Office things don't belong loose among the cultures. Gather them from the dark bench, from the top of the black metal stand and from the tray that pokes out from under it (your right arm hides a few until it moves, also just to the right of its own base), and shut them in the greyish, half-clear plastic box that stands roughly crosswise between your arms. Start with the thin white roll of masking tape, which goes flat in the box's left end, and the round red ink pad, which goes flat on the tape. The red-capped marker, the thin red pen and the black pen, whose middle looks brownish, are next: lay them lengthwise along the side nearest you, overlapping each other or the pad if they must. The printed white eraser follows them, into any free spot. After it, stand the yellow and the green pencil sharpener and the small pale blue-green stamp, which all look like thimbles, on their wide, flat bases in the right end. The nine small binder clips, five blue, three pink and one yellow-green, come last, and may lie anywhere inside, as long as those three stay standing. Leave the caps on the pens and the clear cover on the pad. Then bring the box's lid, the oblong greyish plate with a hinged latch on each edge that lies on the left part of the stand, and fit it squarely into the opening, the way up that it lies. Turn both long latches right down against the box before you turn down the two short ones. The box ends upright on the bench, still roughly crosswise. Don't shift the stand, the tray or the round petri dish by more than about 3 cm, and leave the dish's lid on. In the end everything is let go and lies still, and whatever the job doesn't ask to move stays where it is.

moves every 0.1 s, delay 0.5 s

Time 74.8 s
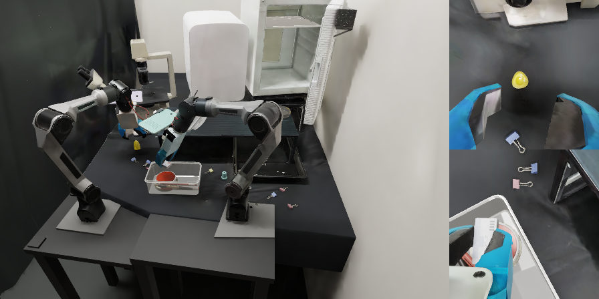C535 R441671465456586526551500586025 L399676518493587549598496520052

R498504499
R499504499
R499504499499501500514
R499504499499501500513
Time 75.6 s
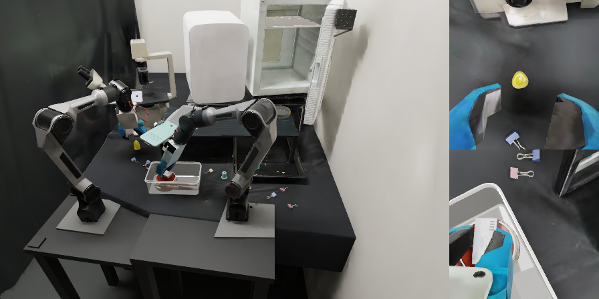C535 R440683465456586525550500587027 L399676518493587549598496520052

hold
hold
hold
hold
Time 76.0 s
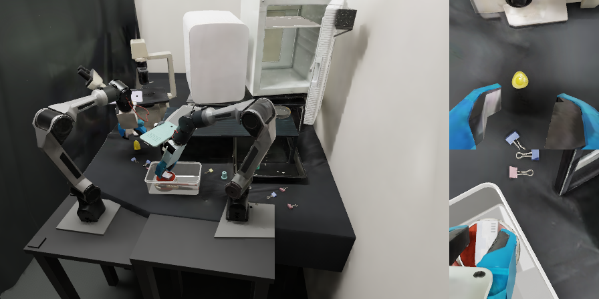C535 R439684466456586525551501586037 L399676518493587549598496520052

R501486500500501500500
R500472500
R505473499504492497500
R509478499509482493500
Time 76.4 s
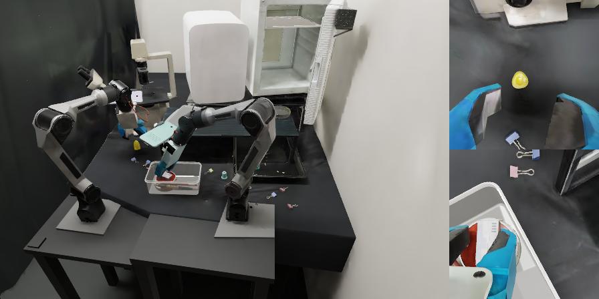C535 R439684465456586525551501586037 L399676518493587549598496520052

R516490499514468487494
R521496499518459483494
R523497499519453481490
R523496499519451481492
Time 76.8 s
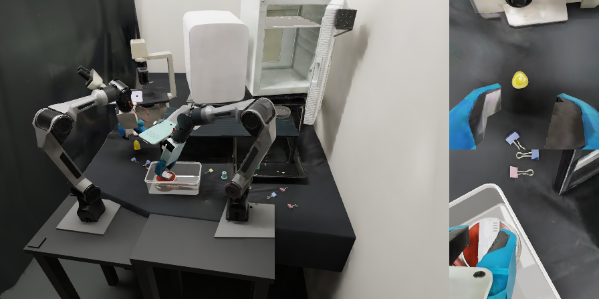C535 R440682465458587524551501586037 L399676518493587549598496520052

R522495500518450481490
R522494500517449481493
R522494501516448481491
R522493501515448482493
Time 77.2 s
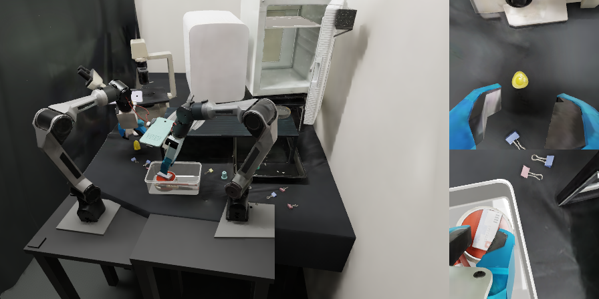C535 R445678464462590523519484597030 L399676518493587549598496520052

R522492501513448482492
R522491502513448482495
R523491503512448482500
R525491504512448482500
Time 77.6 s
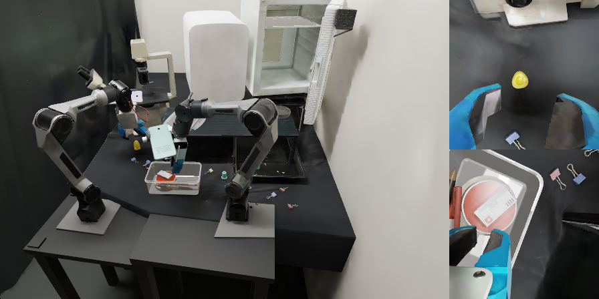C535 R452679464471593520460469586018 L399676518493587549598496520052

R521499504508459484500
R516507503504471485500
R509521502497486485500
R505534500492495483500
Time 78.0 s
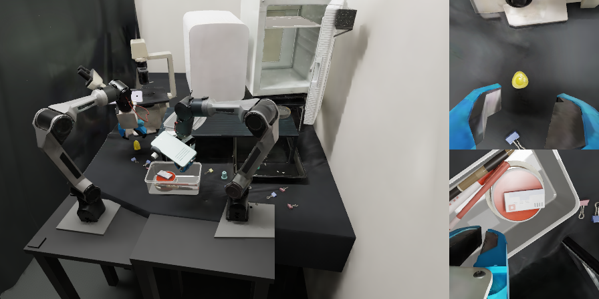C535 R460678464479596518415473545007 L399676518493587549598496520052

R502536500493499488500
R501533500496500493500
R498527502
R497524504
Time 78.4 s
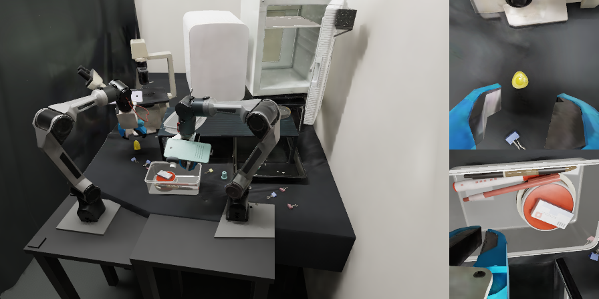C535 R466678465489598517401488504007 L399676518493587549598496520052

R498515499
R499508493
R501503489
R500501487
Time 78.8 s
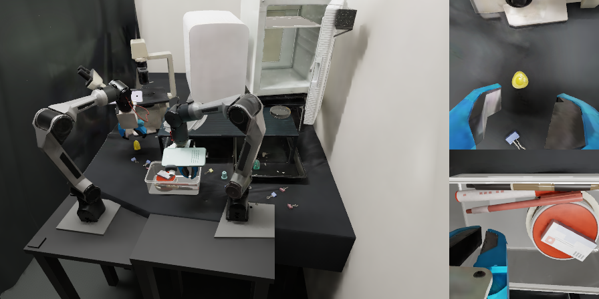C535 R467689465503599510400503502007 L399676518493587549598496520052

R499499488
R499498490
R499498494
R500499497
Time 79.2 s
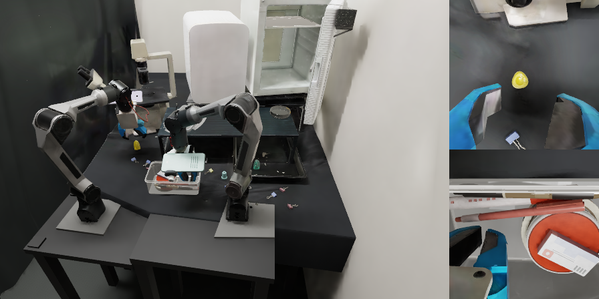C535 R467694464503599510400502502007 L399676518493587549598496520052

hold
hold
hold
hold
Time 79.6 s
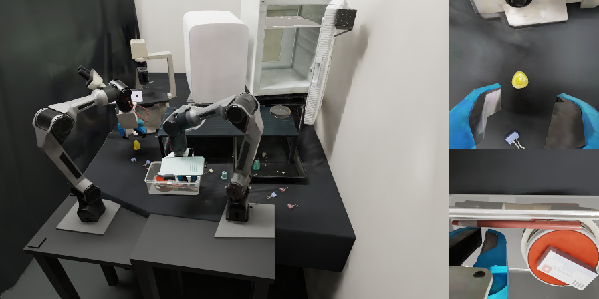C535 R466695460503599510400503502007 L399676518493587549598496520052

hold
hold
hold
hold
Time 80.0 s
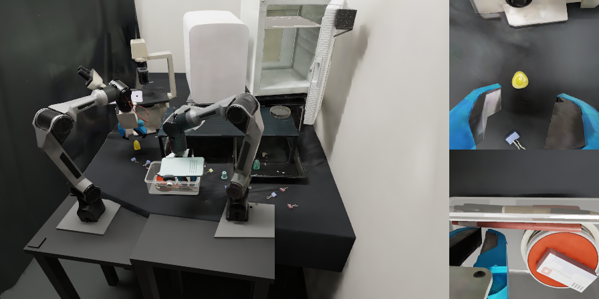C535 R467695459503599510400503502007 L399676518493587549598496520052

hold
R500493504 L499509508497500501500
R501488508500500499500 L497517515495499503500
R499472507502499503500 L496525522493500503500
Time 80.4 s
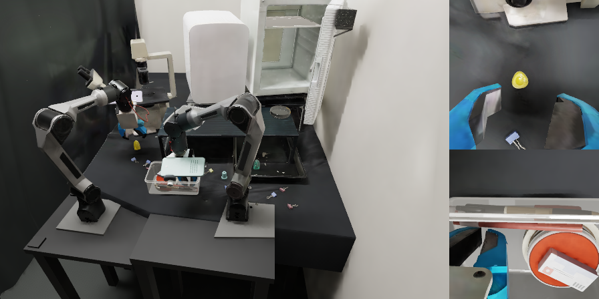C535 R467695459503599510400502502007 L399676518493587549598496520052

R499458504503499507500 L497528524491501502500
R500454501506497512500 L500526520494502501500
R501455499507496514500 L503525514498502500500
R507465502505505514500 L504521508
R514474506503514513500 L503520503
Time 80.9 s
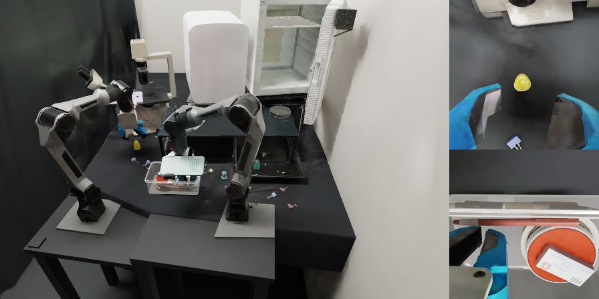C535 R466693460501599511400501502007 L398679520491588546598498522052

R523484511498530512500 L501515501
R528489513495543513500 L499510501
R531492512492549514507 L498506501499499501460
R531493510492551516507 L498505501499500501460
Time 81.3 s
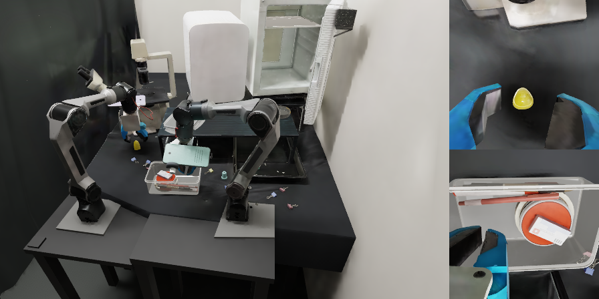C535 R464678461485597518401485500007 L397686526491590542598499521052

R530494508492551516510 L498505501499500502472
R530494507492551516507 L498505501499500502491
R529495506492551517509 L498505501499500501492
R529495505493551517506 L498504500499500501492
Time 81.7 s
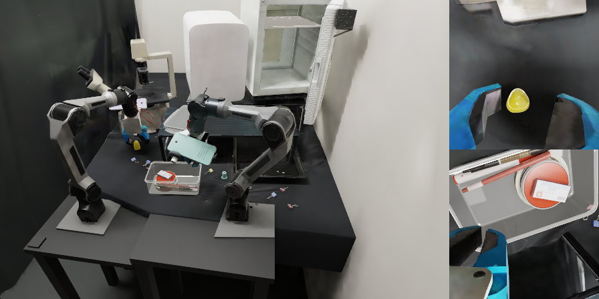C535 R471671466478594525410471531009 L398690526493590542598498521045

R529496503493551518509 L499504500499500501492
R528496502494551518507 L499504500
R528496501495550519510 L499504499
R528497501495550519507 L499504498
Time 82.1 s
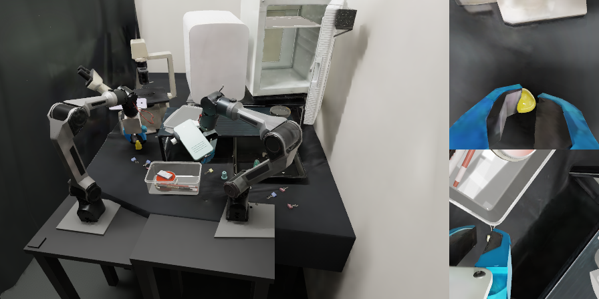C535 R480669470477592532442461572019 L398690526492590542598499521018

R528497501496550519510 L500504498
R527496502497549520507 L499503498
R527496502499549520509 L500503498
R527496503500549520506 L500503498
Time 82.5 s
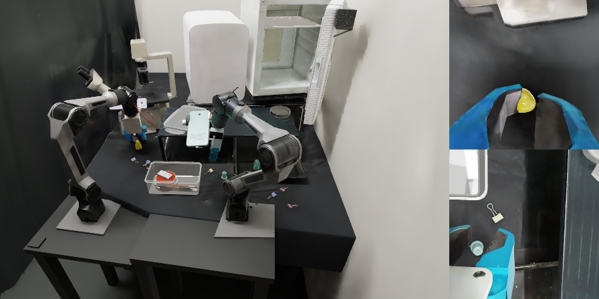C535 R491666474481589541507459591033 L397690527492590542598499521018

R528495504501549520500 L499503498
R530493506503549520500 L500503498
R531494506505548519500 L500503498
R531494507506546518500 L500503498
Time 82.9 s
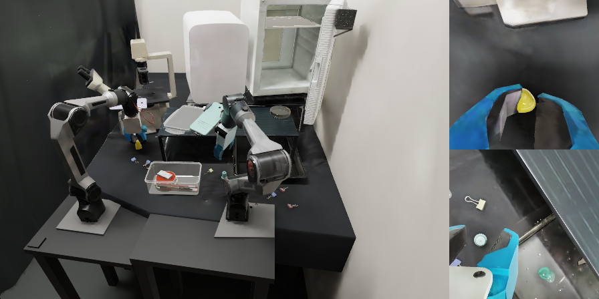C535 R501665476489587549563468571045 L397690527492590542598499521018

R524495506506536514500 L500503498
R518495505505527511500 L500503498
R509496504503514506500 L500503498
R505497503502507503500 L500503498
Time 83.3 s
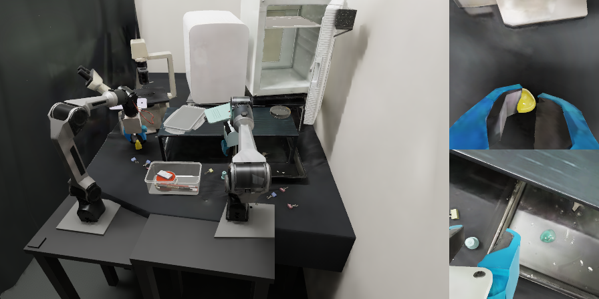C535 R510663477499585553593481531049 L397690527492590543598499521018

R501498503501503502500 L500503498
R500498503 L500503498
R499498503 L499503498
R499498503 L500503498
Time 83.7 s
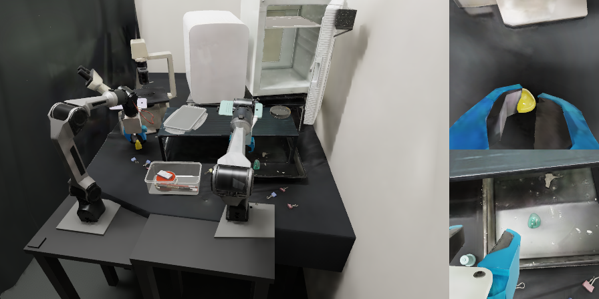C535 R519661478510582556599497488049 L397690527492590543598499521018

R499498503 L500503498
R499499503 L500503498
R499499502 L500503498
L500503498
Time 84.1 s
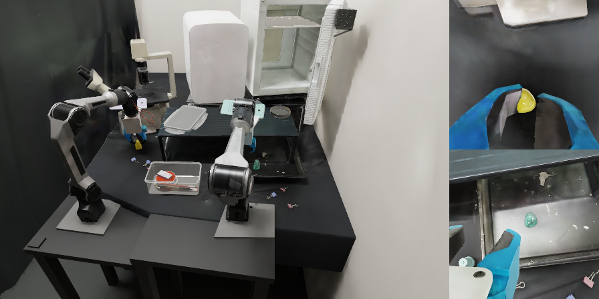C535 R520661478511582556598499482049 L397690527492590543598499521018

L500503498
L500503498
L500503498
L499503498
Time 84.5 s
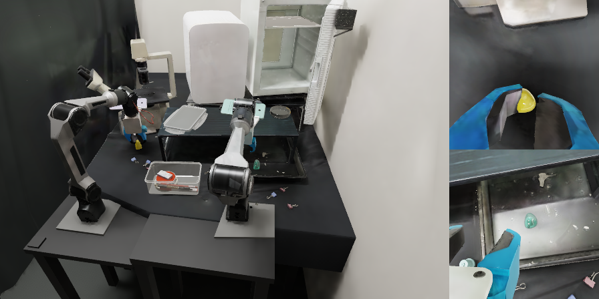C535 R521661479512582556598499481049 L397690527492590543598499521018

L500503498
L500503498
L499493498
L498483498498499501490
L500468496499500499490
L504453494502502497490
L514434488509508493490
L522419482515513489490
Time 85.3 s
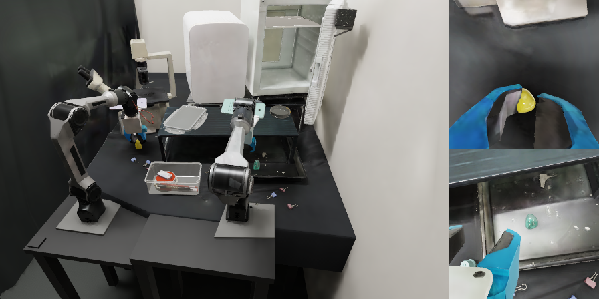C535 R520661479511582556598500481049 L397690527492590542598499521018

L529413473518520489490
L533413467519525491490
L536423462518529495490
L537432460517532497490
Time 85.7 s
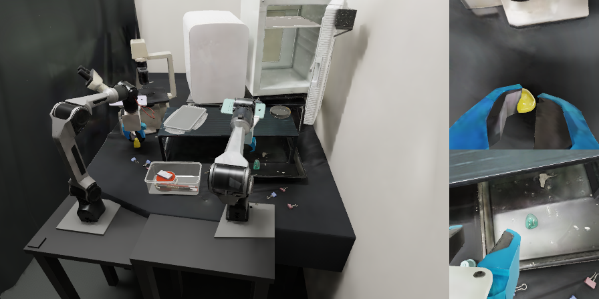C535 R520661479511582556598500481049 L397685525491591539598501521018

L546440457517537500490
L553445455517542501490
L563456453515545503490
L568465451513546505490
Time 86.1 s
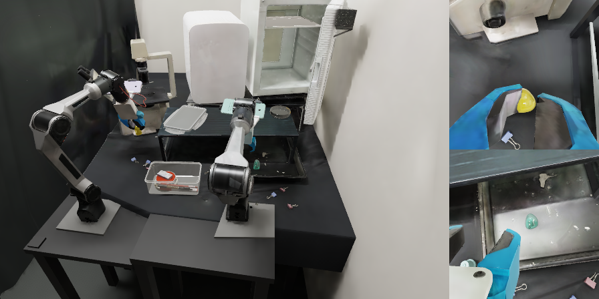C535 R520661479511582556598500481049 L405663518508584553600491500018

L570477450511545505490
L569486449508543506490
L568497449505540506490
L567503449503538506490
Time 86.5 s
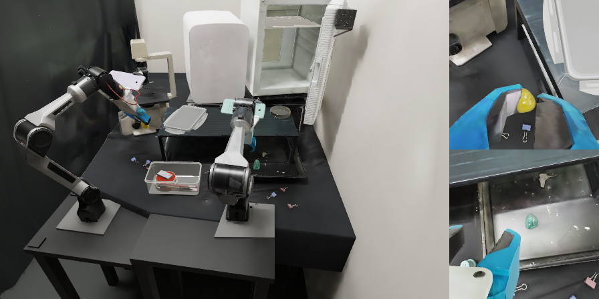C535 R520661479511582556598500481049 L417650508526577558594495465018

L562510447500535505490
L559513446499533504490
L554517445497530504490
L551519445496528504490
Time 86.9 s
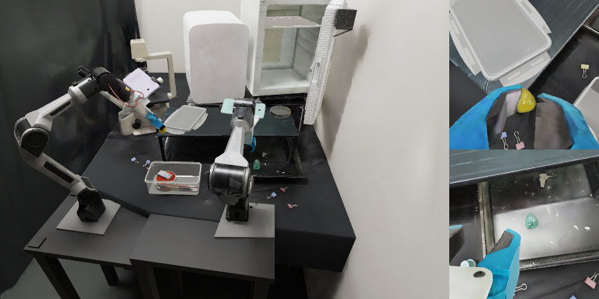C535 R520661479511582556598500481049 L441647492547577544561508421018

L540518455495522503490
L530517463495517503490
L517511478497511502490
L510505488498506501490
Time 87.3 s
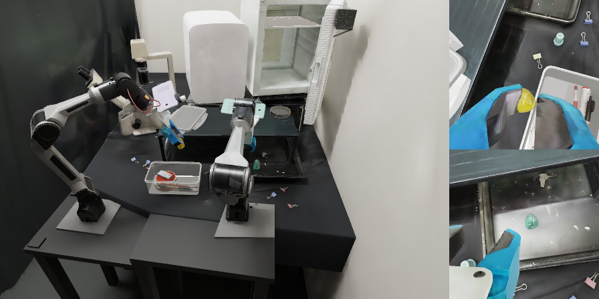C535 R520661479511582556598500481049 L460656476550584522526509404018

L506495494500503498490
L505488494500503496490
L505484494501503496490
L505484494501502496490
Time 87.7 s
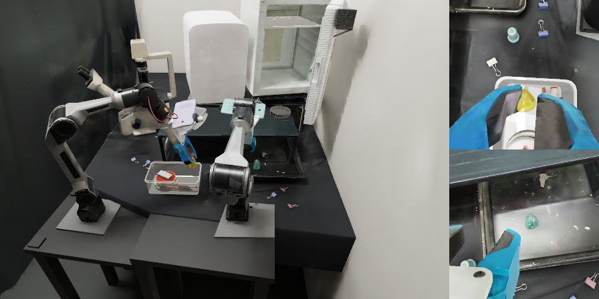C535 R520661479511582556598500481049 L471668464546589505505503400018

L505484494501502496490
L504484495501502495490
L503485495501502496490
L503487496501501497490
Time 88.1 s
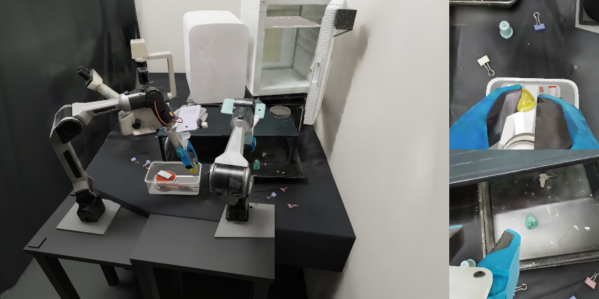C535 R520661479511582556598500481049 L472673463542591502502501400018

L502490498
L501495499
hold
hold
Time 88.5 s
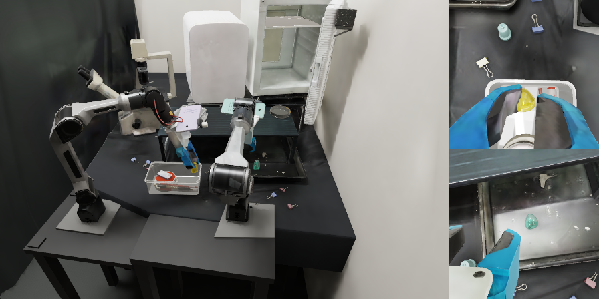C535 R520661479511582556598500481049 L473672462543590502501501400018

hold
L495508499499500501490
L491516498498500502490
L492524499
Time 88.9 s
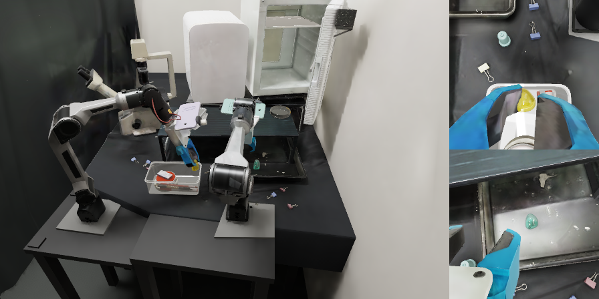C535 R520661479511582556598500481049 L474669462545589502500502400018

L497529501
L501530504
L503530504
L503529504501500500490
L503529504
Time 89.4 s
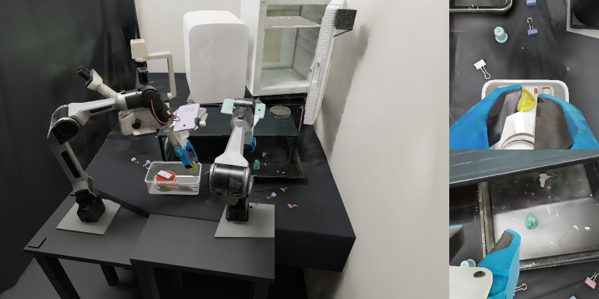C535 R520661479511582556598500481049 L472670461544590501500501400018

L503526503
L503524503
L502518502
L501513501
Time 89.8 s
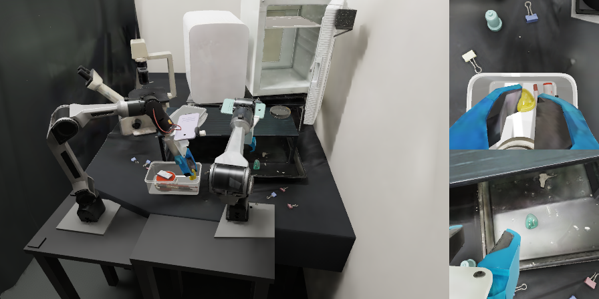C535 R520661479511582556598500481049 L471681460543590500499500400018

L501510501
L500509501
L500509501499501502514
L500509501499501502512
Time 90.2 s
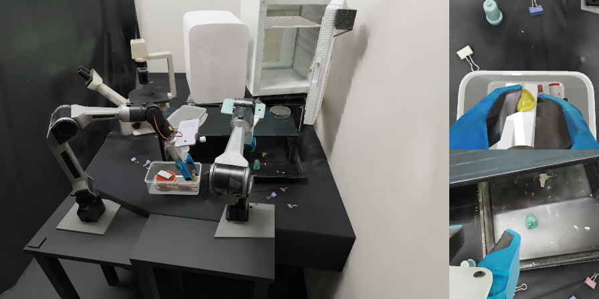C535 R520661479511582556598500481049 L471686461544590501500501400018

L500508500499500501509
L500504500
hold
hold
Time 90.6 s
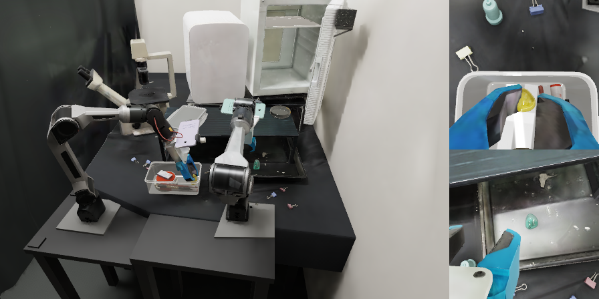C535 R520661479511582556598500481049 L472687461544590501500501400019

hold
R507508504496499499500 L499488500
R514516508493497498500 L499476500
R522527514489493497500 L498465499501502501500
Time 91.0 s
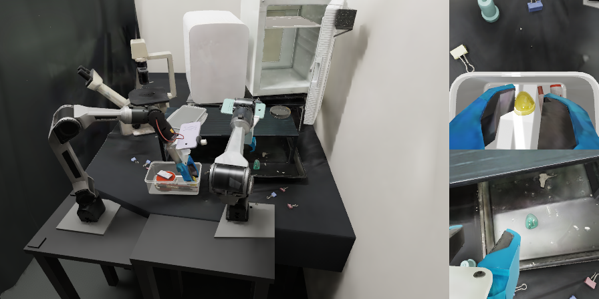C535 R520661479511582556598500481049 L472689461543590500499500400029

R525533518488488498500 L498459499501503501500
R527536521490485500500 L488464507497488500500
R527535522493484502500 L480470514492473499500
R526529522498487503500 L470476521486458497500
R524524522502490504500 L465476524485451495500
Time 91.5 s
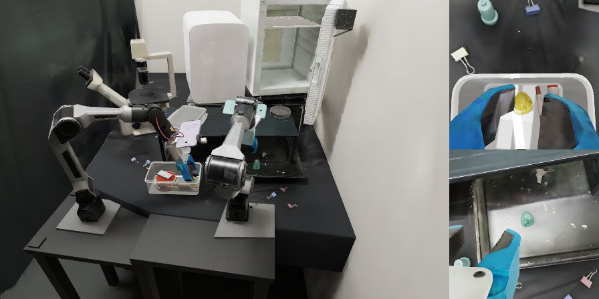C535 R523664480511585551598498482049 L472686460543590499498500400029

R516524515503495502500 L463476523484448493500
R508524509503498501500 L461480521483448492500
R502522503 L461482520483449491500
R499520499 L461483520483449490500
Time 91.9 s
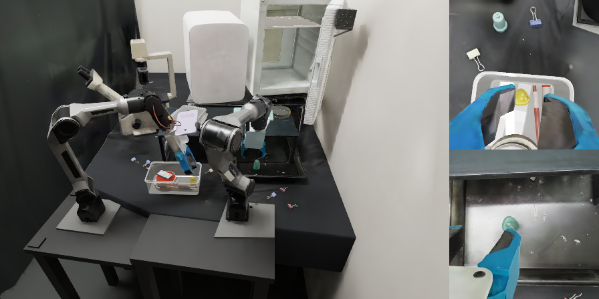C535 R531677486503591540600498497049 L470676461543590500513494401029

R499513498 L462484519483449489500
R499508498 L462484518483449488500
R499504498499500500460 L462484518483449487500
R498503498499500500460 L462485518484450486500
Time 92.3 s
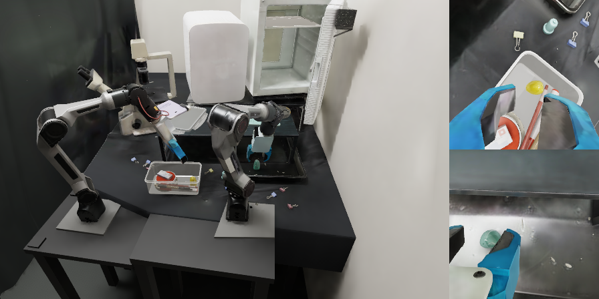C535 R536685491498591542600501504049 L460669469548587510562475426029

R498503498499500500475 L462485518484450484500
R499502498499500500489 L462486518485450483500
R499502498499500500489 L461486519485450482505
R499503497499500500489 L461486519485451481505
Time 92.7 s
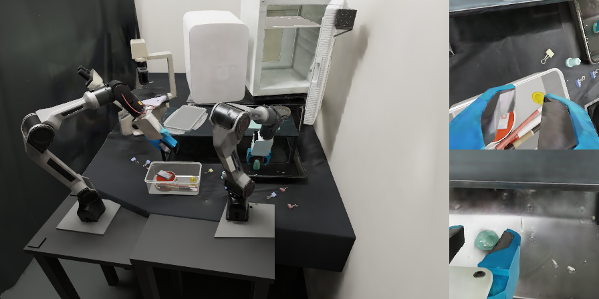C535 R537688491497590542600501504049 L451665474549584521585458469029

R499502498 L460486519486451480500
R499502498 L460486518487451479500
R499502498 L459486518488451478500
R499502498 L458486519489452477500
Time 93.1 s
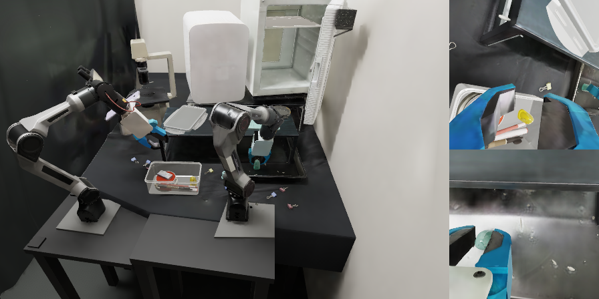C535 R537688491498590542600501504022 L438660481548580535575442532030

R499502498 L457486519490452476500
R499502498 L456486519491452475500
R499502498 L454485519491452474500
R499502498 L452484519492452473500
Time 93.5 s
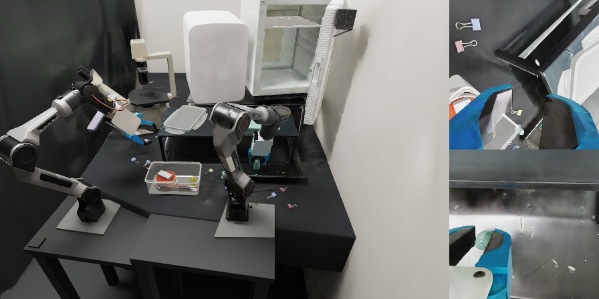C535 R537688491498591542600501503022 L427655487542577548532438572034

R499502498 L451483519494453473500
R499502498 L450484518495453472500
R499502498 L447483517496453471500
R499501498 L446482517497453471500
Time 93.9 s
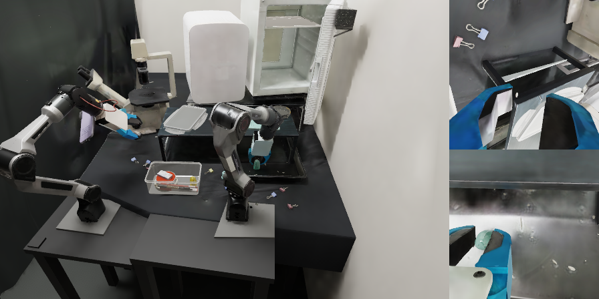C535 R537688491498591542600501503022 L416652493534574558482445581034

R499501499 L445480517499454471500
R499501499 L444477518501454470500
R499501499 L445476517503456472500
R499501499 L447475516504459474500
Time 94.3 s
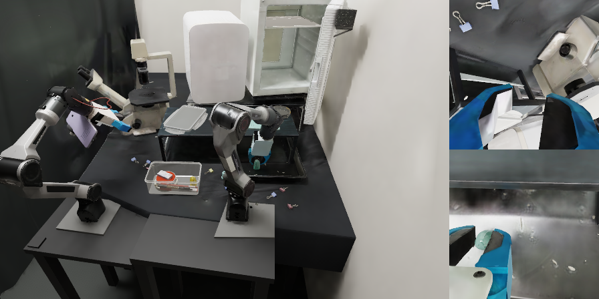C535 R537688491498591542600501503022 L399648500520571568424468556034

R499501499 L459479512504469481500
L469484509503478487500
L481488506503488493500
L489490504503493497500
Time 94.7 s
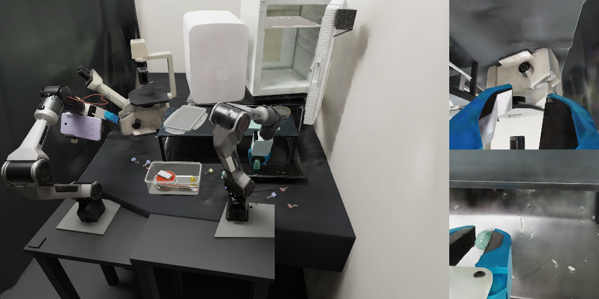C535 R537688491498591542600501503022 L384645504507571570401494516034

R499501499 L493491504503497499500
R499501499 L496491504502498500500
R499501499 L496491503
R499501499 L497492503
